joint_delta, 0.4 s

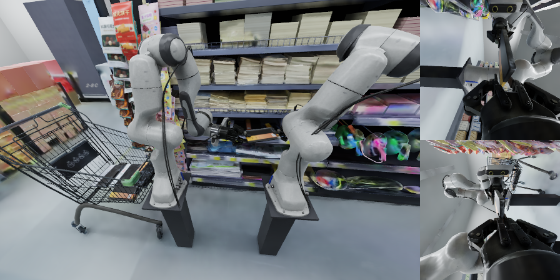R joints -88 22 46 -147 27 81 111, 215 -277 197, -32 95 0, -1 0 -100, 10. L joints -13 11 -22 -156 -102 98 -103, 173 -126 195, -36 -93 0, 0 0 100, 34. Camera -526 -7 689, 80 11 -58, 10 -99 -6

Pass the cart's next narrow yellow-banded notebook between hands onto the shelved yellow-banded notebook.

R489499492528491490506491 L524497528491548481499494
